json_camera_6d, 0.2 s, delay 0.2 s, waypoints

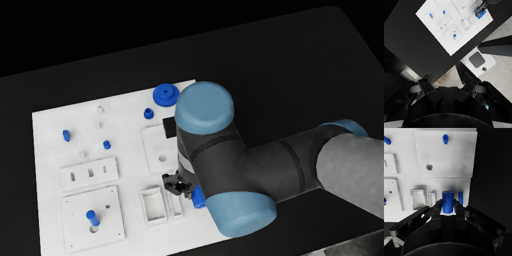R 13 118 751, -1 51 86, 96 -22 14, 31. L -288 136 420, -2 50 86, 90 39 -20, 85. Camera 757, 1 -51 -86
{"right": {"position": [0.013, 0.118, 0.751], "rotation": [-0.266, -0.833, 0.486, 0.964, -0.225, 0.142], "gripper": 0.031}, "left": {"position": [-0.288, 0.136, 0.420], "rotation": [0.439, -0.770, 0.462, 0.898, 0.390, -0.205], "gripper": 0.085}}

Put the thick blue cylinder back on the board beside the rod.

{"right": {"position": [0.012, 0.122, 0.755], "rotation": [-0.257, -0.832, 0.492, 0.966, -0.217, 0.138], "gripper": 0.000}, "left": {"position": [-0.288, 0.136, 0.420], "rotation": [0.439, -0.770, 0.462, 0.898, 0.389, -0.205], "gripper": 0.085}}
